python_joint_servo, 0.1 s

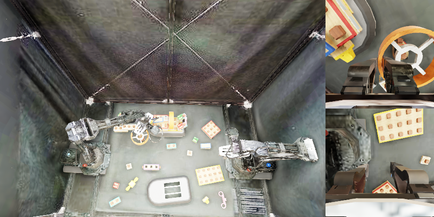R joints -2 -45 45 0 89 88, 2 -335 198, 0 0 -100, -1 100 0, 40. L joints 31 8 19 0 62 61, 188 153 90, 0 0 -100, -86 52 0, 6. Camera -219 19 1228, 44 2 -90, 3 -100 0
right.servo_j([-0.027, -0.793, 0.787, -0.005, 1.554, 1.543])
right.gripper.move(0.040)
left.servo_j([0.543, 0.137, 0.340, 0.001, 1.082, 1.064])
left.gripper.move(0.006)

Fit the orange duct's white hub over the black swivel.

right.gripper.move(0.041)
left.servo_j([0.559, 0.137, 0.339, -0.006, 1.073, 1.086])
left.gripper.move(0.000)
